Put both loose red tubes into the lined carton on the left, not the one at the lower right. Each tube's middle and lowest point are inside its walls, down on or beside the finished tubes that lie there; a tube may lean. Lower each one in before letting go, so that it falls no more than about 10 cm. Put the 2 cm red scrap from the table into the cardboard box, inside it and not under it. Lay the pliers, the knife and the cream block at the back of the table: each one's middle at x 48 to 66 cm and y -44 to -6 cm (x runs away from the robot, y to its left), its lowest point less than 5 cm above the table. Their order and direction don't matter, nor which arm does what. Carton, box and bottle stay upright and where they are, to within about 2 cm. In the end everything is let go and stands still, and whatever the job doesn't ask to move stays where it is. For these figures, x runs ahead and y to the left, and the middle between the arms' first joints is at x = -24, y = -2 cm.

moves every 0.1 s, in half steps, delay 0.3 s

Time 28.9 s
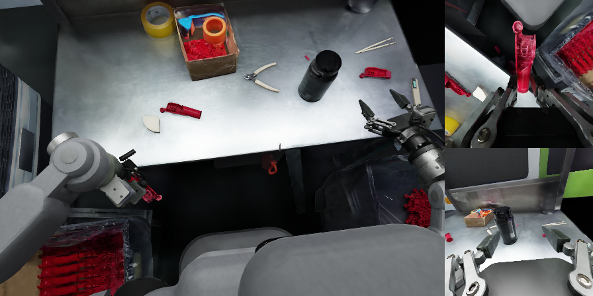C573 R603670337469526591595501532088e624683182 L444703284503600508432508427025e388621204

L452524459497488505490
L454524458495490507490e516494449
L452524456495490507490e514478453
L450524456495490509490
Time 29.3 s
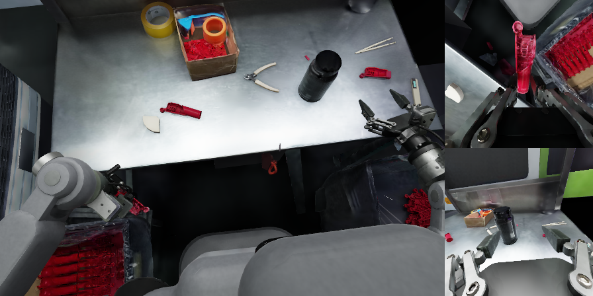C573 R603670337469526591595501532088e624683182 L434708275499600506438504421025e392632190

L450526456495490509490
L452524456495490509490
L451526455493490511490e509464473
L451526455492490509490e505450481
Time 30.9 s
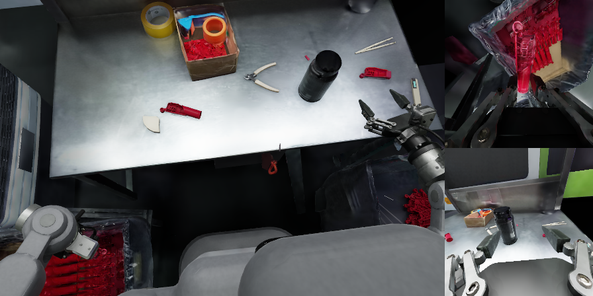C573 R603670337469526591595501532088e624683182 L398728242474596488462478410025e400617170

L483508491
L485508491500498503490
L485508491501498504490e496484511
L487508490e494482512
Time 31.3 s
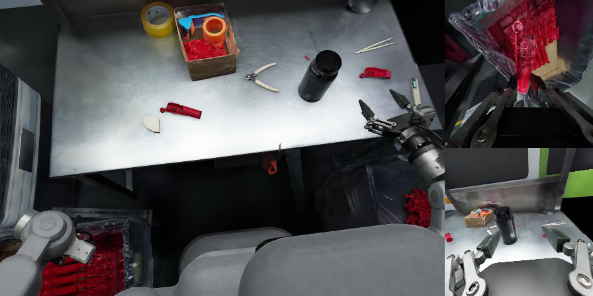C573 R603670337469526591595501532088e624683182 L393731238471595486465476410025e400614171

L487506493498500504490
L488504497
L493502501
L494500499
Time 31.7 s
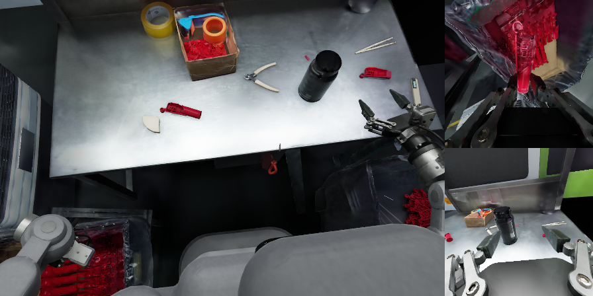C573 R603670337469526591595501532088e624683182 L391732236470594485466475409025e399611172

L496500501
L496500501
L496500501
L496500501
L496500501
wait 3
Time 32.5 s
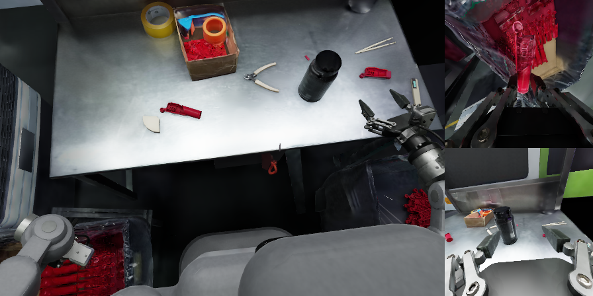C573 R603670337469526591595501532088e624683182 L390733236469594485467474409025e399611173

hold
L490512490
L479522481502500499490
L468532466503500498490
L460538463504500499490
L458542457503498500490
L462544459503500498490
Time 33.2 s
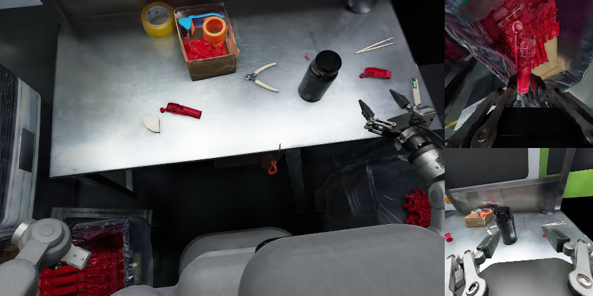C573 R603670337469526591595501532088e624683182 L387736234469594487465476409025e400610172

L462546461e494486515
L459548461500498500490e489488524
L460550466500500500490
L461552467500500500490
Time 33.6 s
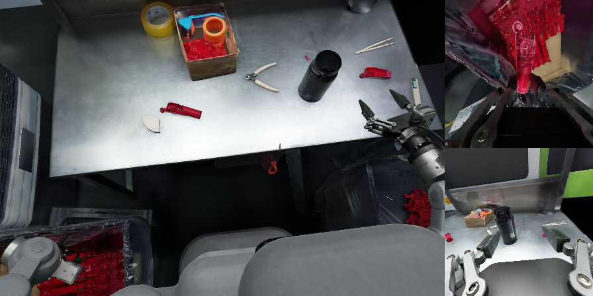C573 R603670337469526591595501532088e624683182 L380744228471595491464480409025e401608170

L461552470500500500490
L462552471500502500490
L460552473
L462554474e475512553
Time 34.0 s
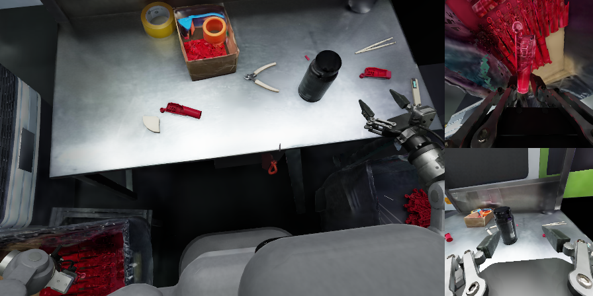C573 R603670337469526591595501532088e624683182 L372755222471595492464482409025e398608175

L461554477501500502490e473514560
L462550474
L473530476
L478526485
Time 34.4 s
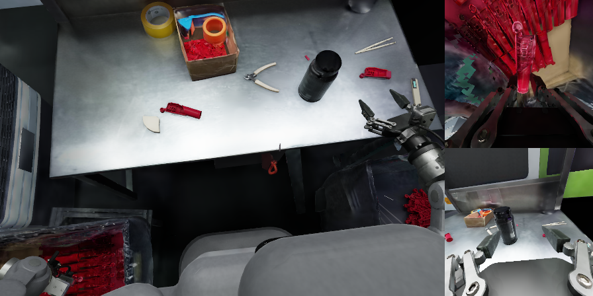C573 R603670337469526591595501532088e624683182 L365766219472596494463483409025e394611183

L480530491500502500490
L480528488
L482522487
L491512492
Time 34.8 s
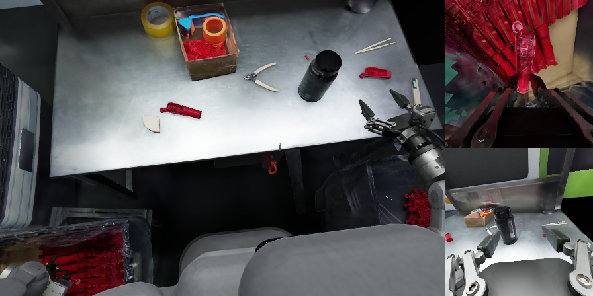C573 R603670337469526591595501532088e624683182 L361773216471596494462483409025e391614192

L492510493
L491512495
L491512495
L489510493
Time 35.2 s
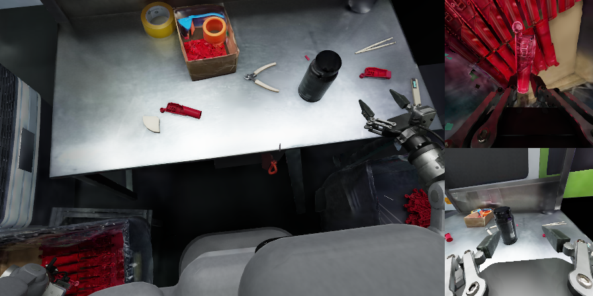C573 R603670337469526591595501532088e624683182 L358777214471596494461483409025e389617197

L491512495
L491512495
L495508497
L496502495500500500532
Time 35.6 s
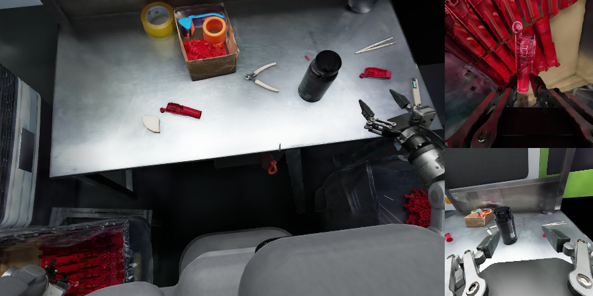C573 R603670337469526591595501532088e624683182 L357780213471596494461483409025e389618200

L499500498500500500532
L500500500500500500528
L500500500500500500510
hold
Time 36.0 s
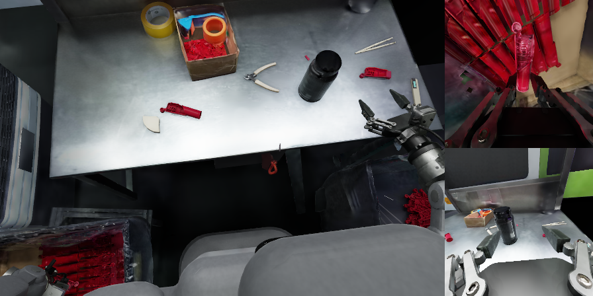C573 R603670337469526591595501532088e624683182 L356781213471596494461483409037e388619202

hold
hold
hold
hold
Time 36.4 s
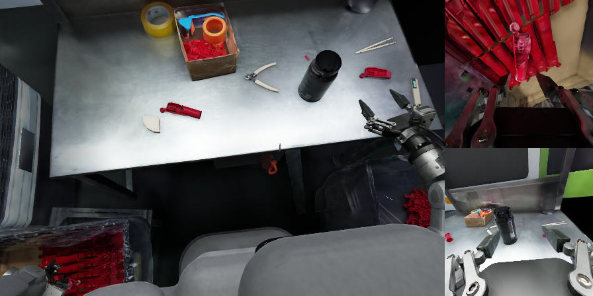C573 R603670337469526591595501532088e624683182 L356781213471596494461483409056e389619200

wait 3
L503472500
L507442502
L522422521504496499500
L538414541509496498500
L549416558512496496500
L557422565512496493500e530456451
L558426569513498494500e524460466
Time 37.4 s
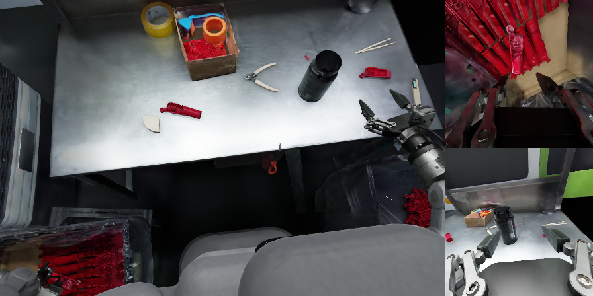C573 R603670337469526591595501532088e624683182 L357768212471595493462482409056e393612187

L557428562509498495500
L558432556509496495500
L557434565511498494500
L556440560508498494500
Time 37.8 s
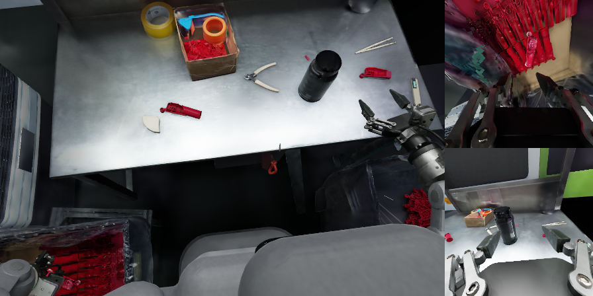C573 R603670337469526591595501532088e624683182 L366752223474596499465490407056e399604175

L553444563508498497500e511484491
L554448562508500497500e506486498
L553452557506500495500
L549456555506500495500
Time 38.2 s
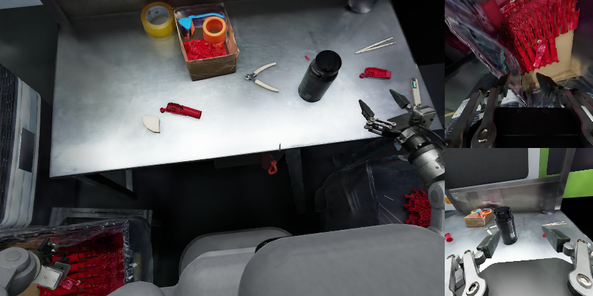C573 R603670337469526591595501532088e624683182 L377740234477597503468495405056e404600169

L546460555508500497500
L533472538
L534474537503500498500
L542470546503500495500
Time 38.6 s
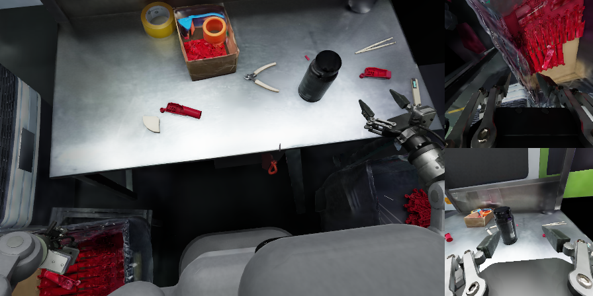C573 R603670337469526591595501532088e624683182 L387731244480598506469500405056e404599168

L535476541e490500513
L533476538503500498500e490500516
L542472543502500496500
L534476539
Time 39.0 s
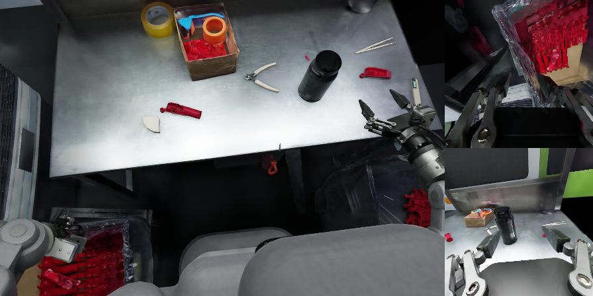C573 R603670337469526591595501532088e624683182 L394725252482598508469503405056e403601169

L533476538505500496500
L542472543
L533478538
L534478537505502496500
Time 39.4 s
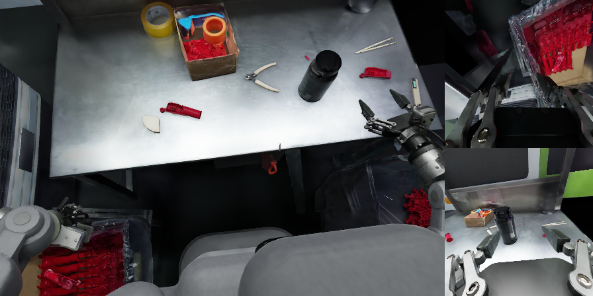C573 R603670337469526591595501532088e624683182 L400720259485598509470504405056e401603172

L541474542503500495500
L533478538
L533478538502502496500
L542474543502500493500e482512535
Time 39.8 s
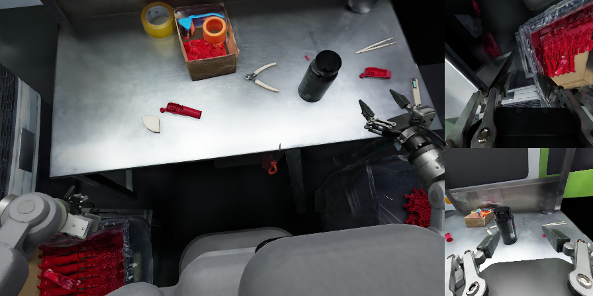C573 R603670337469526591595501532088e624683182 L407716266487599511471506405056e399606175

L530480538e488504527
L528482532
L541476539502500496500
L536480535503502495500
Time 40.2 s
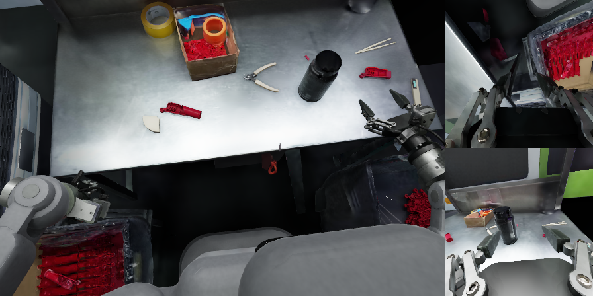C573 R603670337469526591595501532088e624683182 L414711274491599512470509405056e395609181

L530480535
L540478544502500496500
L531482536
L526484533500500497500
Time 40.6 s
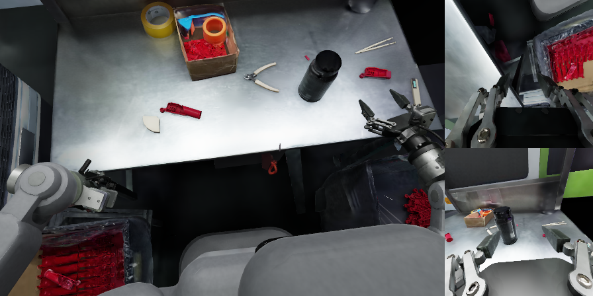C573 R603670337469526591595501532088e624683182 L421708280492599513471510405056e392613188

L539480543499500496500
L530484538
L527484534502500496500
L539484543
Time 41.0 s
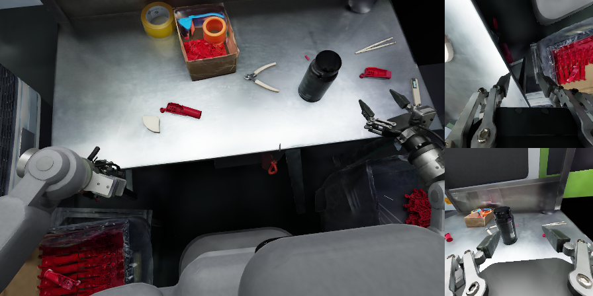C573 R603670337469526591595501532088e624683182 L428705287495599513471511405056e390617197

L549482555499500496500
L546484555
L545486556499498496500
L546488555498500497500
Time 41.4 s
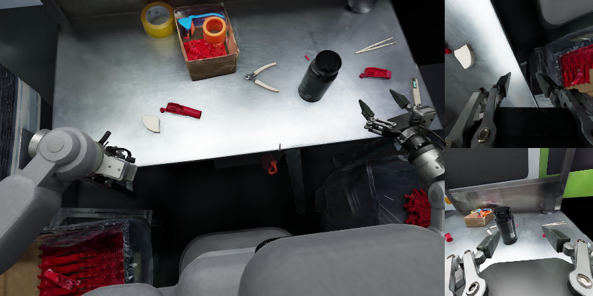C573 R603670337469526591595501532088e624683182 L435702295498599513471512405056e388622209

L546488555498500497500
L546490555498498497500
L545492554496498498500
L544494552494498499500
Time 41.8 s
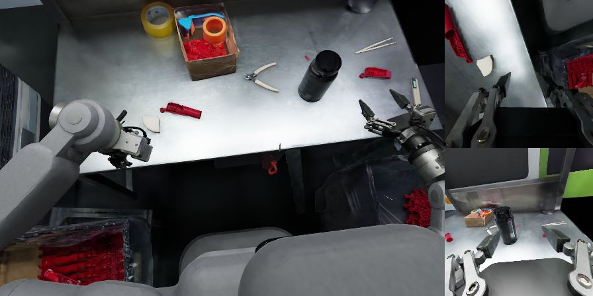C573 R603670337469526591595501532088e624683182 L445699306500599511471510405056e389628227

L544494552494498499500
L544496552496498501500
L544496552496496501500
L545496551493496501500e538470577
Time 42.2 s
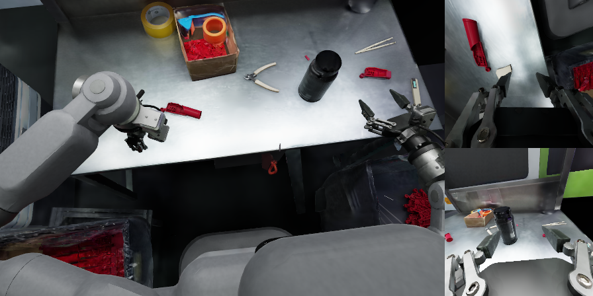C573 R603670337469526591595501532088e624683182 L454698316501600508472508404056e392627242

L544496552494498502500e541468574
L540496553497498502500
L525498531
L521498527497496500500
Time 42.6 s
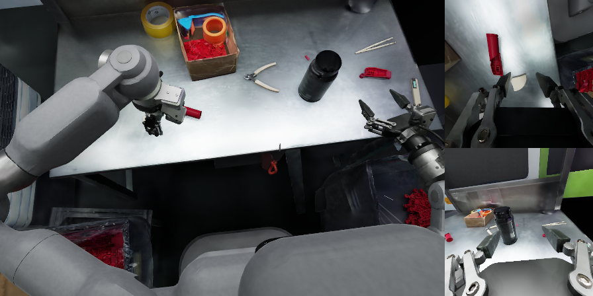C573 R603670337469526591595501532088e624683182 L465697327501600503473504404056e399623260

L524498527e529462536
L527498527497498500500e530454535
L511496524
L512498518
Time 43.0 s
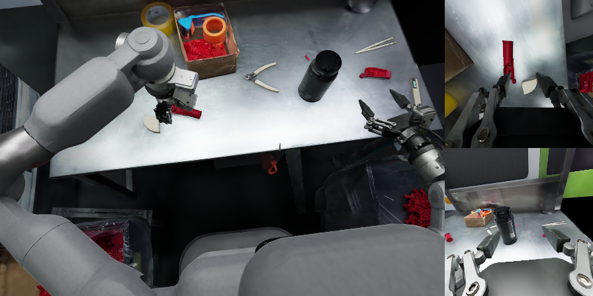C573 R603670337469526591595501532088e624683182 L472697334501600502474502403056e406620269

L514500514498498501500e519470518
L513500513e521460517
L504498515
L504498512
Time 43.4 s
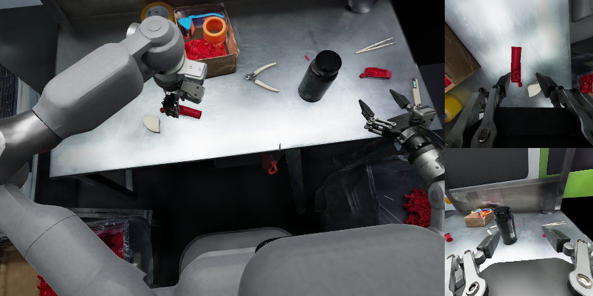C573 R603670337469526591595501532088e624683182 L475697338500600500475500403056e410614274

L512498511497500500500
L509498508e520462512
L504500505e514462504
L492498503
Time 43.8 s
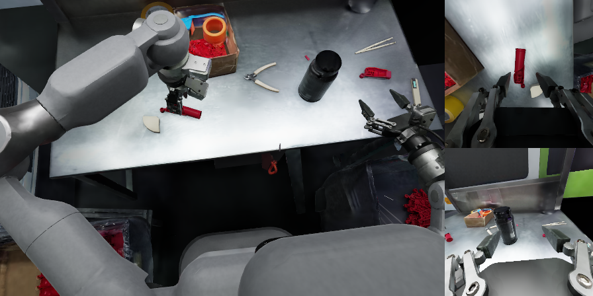C573 R603670337469526591595501532088e624683182 L477697341499600500475500403056e413609277

hold
hold
hold
L506512501
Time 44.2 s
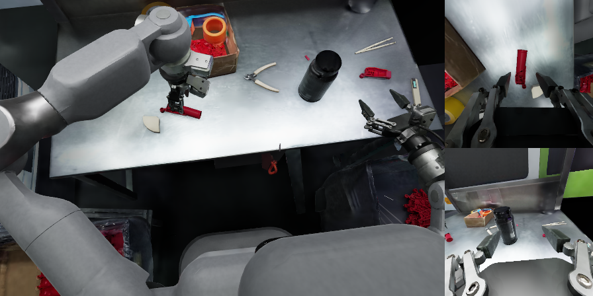C573 R603670337469526591595501532088e624683182 L478697341499600499476499403056e416605278

L508526501
L509544498
L507554499e514498512
L504550499e513490510
L494538499
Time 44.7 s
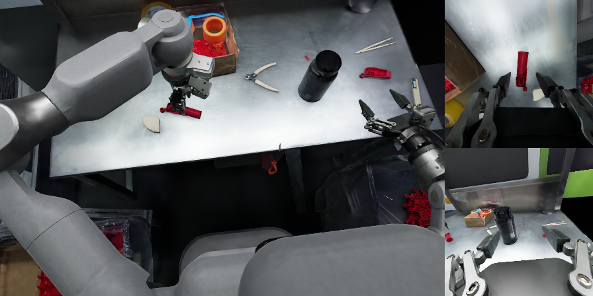C573 R603670337469526591595501532088e624683182 L479700342500600499475499403056e416606279

L496528501
L499526498
L500514500500502500460
L500504500500502500460e504490502
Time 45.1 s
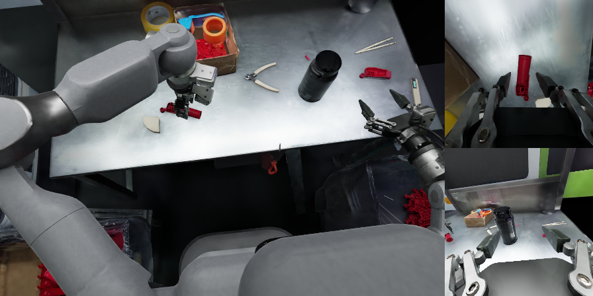C573 R603670337469526591595501532088e624683182 L480708342500600499475499403056e418606280

L500500503501500502460e504488502
L498500501501500502474
L500500500500500500476
L500500500500500500476
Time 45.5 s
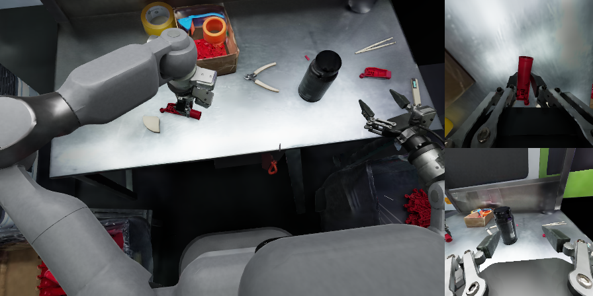C573 R603670337469526591595501532088e624683182 L480712341500600499475499403026e418607281

L500500500500500500476
L500476500
L500452500
L501426502
L501414502
L502446503e504458489
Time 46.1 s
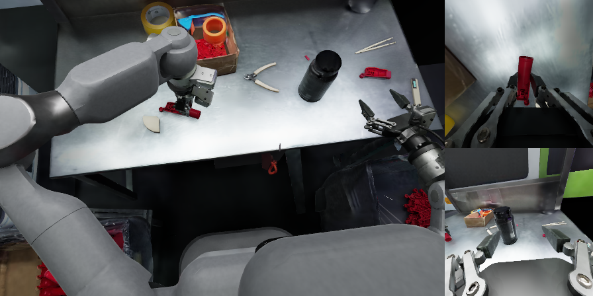C573 R603670337469526591595501532088e624683182 L479709341499600499475499403025e419605281

L502482503e505476496
L496502498
hold
hold
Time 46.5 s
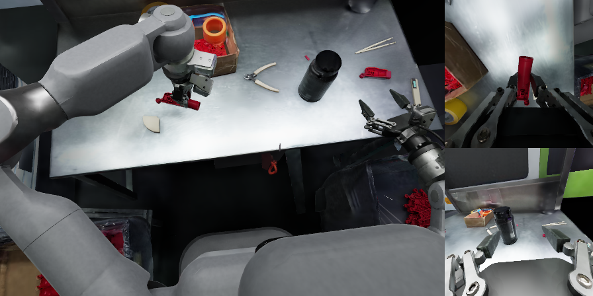C573 R603670337469526591595501532088e624683182 L480696342500600499475499403025e418598278

hold
L491500482
L479498468502498499490
L468498454
L464498445502496499490e460478447
L464498442503496498490e460476443
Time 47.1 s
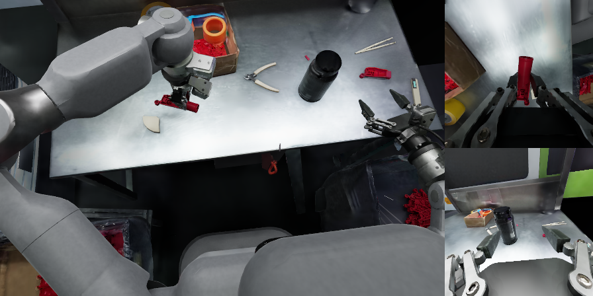C573 R603670337469526591595501532088e624683182 L478696340500600499475499403025e417597276

L460496440503496500490
L463498437503496500490
L465500441504498499490
L465500441503498498490
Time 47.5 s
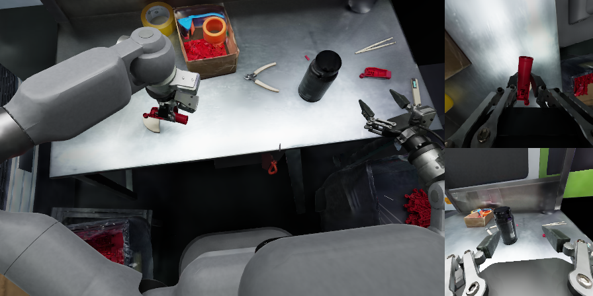C573 R603670337469526591595501532088e624683182 L470696329501600501478501402025e408595266

L465500441502496499490
L464500439503494500490e468502428
L464500439504496499490e469506422
L465502441503496498490
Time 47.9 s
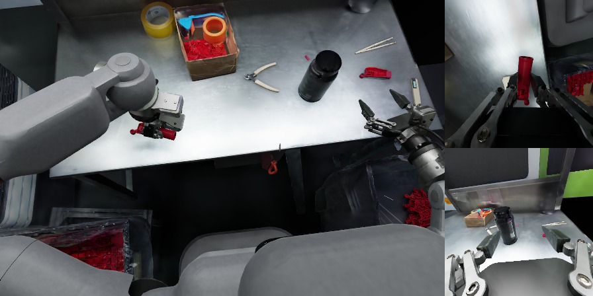C573 R603670337469526591595501532088e624683182 L464696319502600503480504402025e400596254

L465504441502496499490
L465506441502496499490
L467508439503494498490
L467512439503494498490
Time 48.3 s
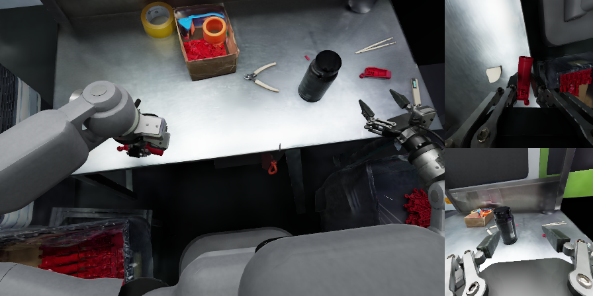C573 R603670337469526591595501532088e624683182 L454696306502600506485507401025e393599235

L468514441502496496490
L468516444500496497490
L469518445500494497490
L470522447502494496490
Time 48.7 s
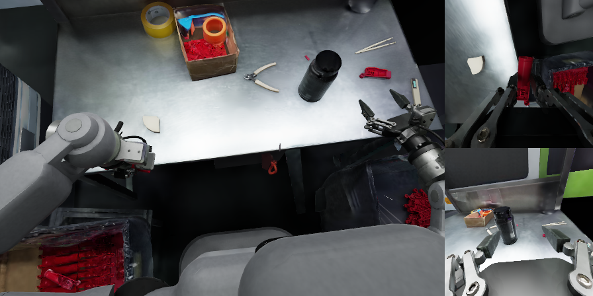C573 R603670337469526591595501532088e624683182 L447698295502600508489509401025e388608219

L469524448502494496490
L469526448499496496490
L467526449499496496490
L466528451500494497490e537518415
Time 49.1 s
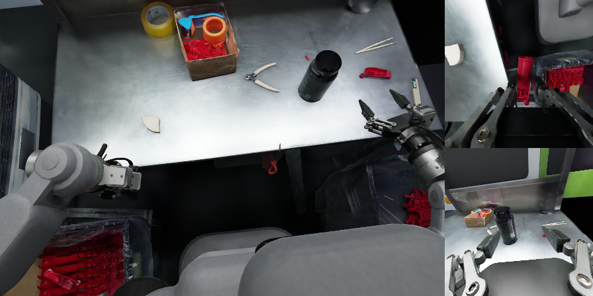C573 R603670337469526591595501532088e624683182 L438702282504599509493510401025e390628197

L465528449502494499490e538498416
L462530446500494500490
L463532447
L466532451502494499490e539474430
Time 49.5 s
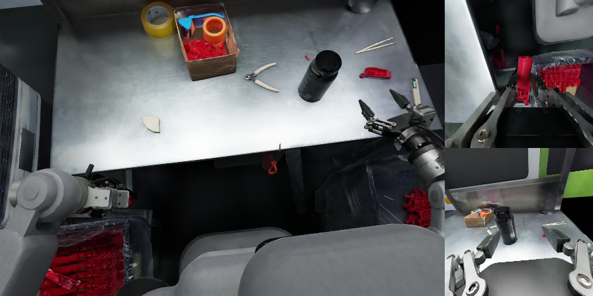C573 R603670337469526591595501532088e624683182 L432708272506599510496510401025e398638179

L463532450502494499490e537454435
L460534443498494501490
L460536447500494500490
L465538449502494499490e534454455
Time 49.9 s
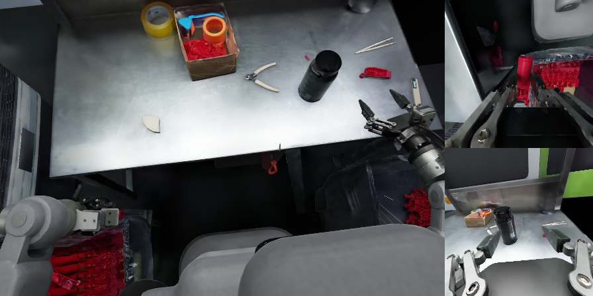C573 R603670337469526591595501532088e624683182 L425714263507599512498512401025e406636164

L463540447500492500490e527444463
L464540442497494500490
L465540446499494498490
L467544449500494497490
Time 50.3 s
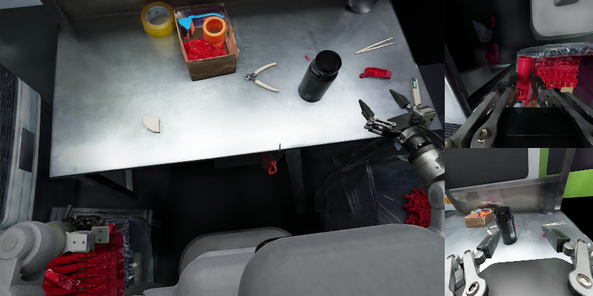C573 R603670337469526591595501532088e624683182 L418722253506599514501513401025e415630153

L467548452500494497490e521478481
L470550452500494497490e513476490
L470552450499494496490
L473556453498494494490
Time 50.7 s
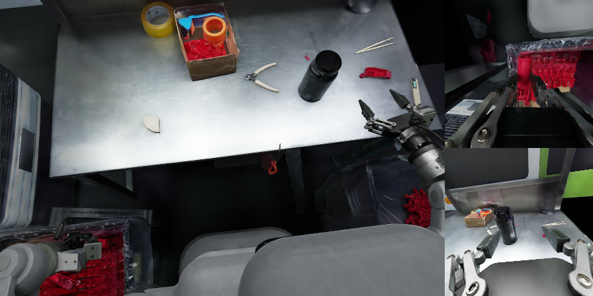C573 R603670337469526591595501532088e624683182 L411730243507599515504514401025e421626147

L472558458499494496490
L476560463501494494490
L479562463499496493490e481496515
L477564465498496491490e472496522
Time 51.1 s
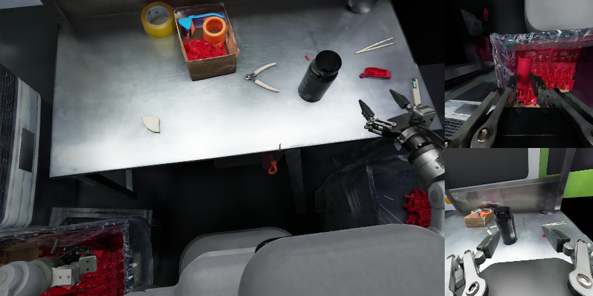C573 R603670337469526591595501532088e624683182 L406740235510598515508515401025e422624146

L479564463497496492490
L480566465497494492490
L482566471498496491490
L482566474499498493490e466514535
